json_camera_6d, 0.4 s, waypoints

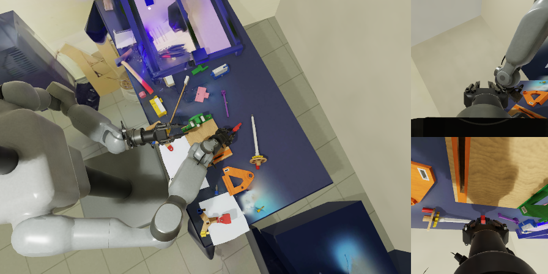R 139 -30 1352, 54 -32 78, -66 -74 15, 18. L -83 -29 1099, 98 -17 -12, 20 93 32, 34. Camera 1344, 0 -25 -97
{"right": {"position": [0.139, -0.030, 1.352], "rotation": [-0.526, 0.598, 0.604, -0.660, -0.736, 0.154], "gripper": 0.018}, "left": {"position": [-0.083, -0.029, 1.099], "rotation": [-0.057, 0.334, -0.941, 0.196, 0.928, 0.318], "gripper": 0.034}}

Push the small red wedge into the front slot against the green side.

{"right": {"position": [0.107, -0.031, 1.298], "rotation": [-0.800, 0.328, 0.502, -0.467, -0.866, -0.178], "gripper": 0.000}, "left": {"position": [-0.082, -0.028, 1.099], "rotation": [-0.058, 0.338, -0.939, 0.193, 0.927, 0.322], "gripper": 0.033}}
